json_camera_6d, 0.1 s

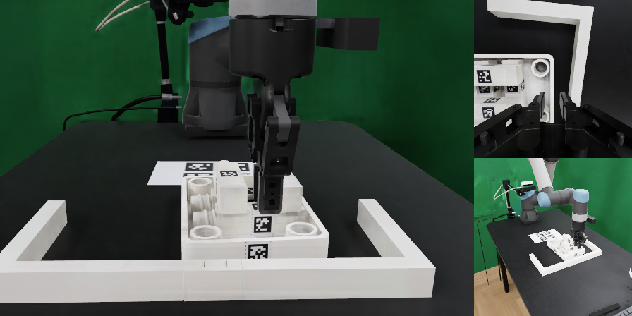R 29 29 440, -1 96 27, 11 27 -96, 24. Camera 232, 1 -96 -27
{"arm": {"position": [0.029, 0.029, 0.440], "rotation": [0.994, -0.021, 0.111, 0.113, 0.273, -0.955], "gripper": 0.024}}

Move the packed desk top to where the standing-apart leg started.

{"arm": {"position": [0.029, 0.045, 0.444], "rotation": [0.994, -0.021, 0.109, 0.111, 0.273, -0.956], "gripper": 0.024}}
